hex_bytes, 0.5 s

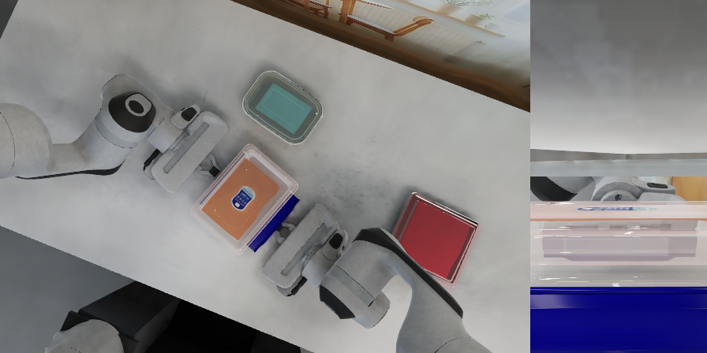R 26 960 -28, -71 32 62, 65 -1 76, 0. L -121 948 99, 72 30 -62, 65 -1 76, 0. Camera 973, 0 100 9, 100 0 0

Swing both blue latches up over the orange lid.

8417EE89480180380CFFF7CE7FE89780D8187F4FFF
